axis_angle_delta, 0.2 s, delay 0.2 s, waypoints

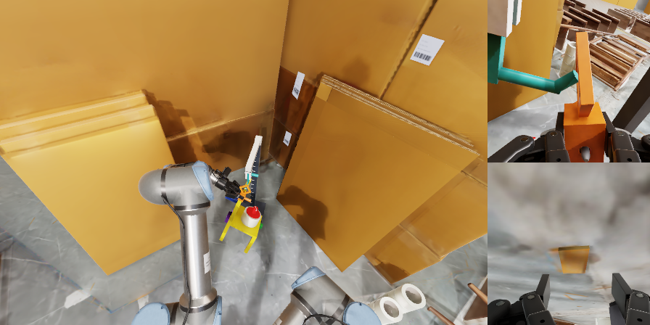R -272 51 66, 17 -69 -70, 97 24 0, 60. L 600 40 616, -36 -85 -38, -92 27 28, 33. Camera -73 52 1576, 70 -1 -72, 0 -100 2

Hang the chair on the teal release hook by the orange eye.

right position: 0.0 0.0 0.0; rotation: 0.97 -0.20 -0.10 0.7; gripper: 6.0
left position: 2.4 -0.7 -1.0; rotation: -0.87 0.18 0.46 0.2; gripper: 0.0
